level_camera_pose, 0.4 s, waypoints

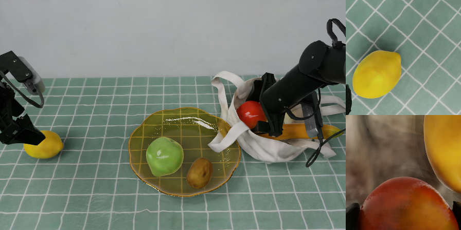R 181 495 470, -32 89 31, -4 31 -95, 73. L -281 395 367, 28 92 27, 66 2 -75, 88. Camera 546, -1 72 70, 100 2 0
R545624368468589531496531405073 L430599342528592527566502425088

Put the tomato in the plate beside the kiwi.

R544623368467589531497532405066 L430599342528592526566502425088
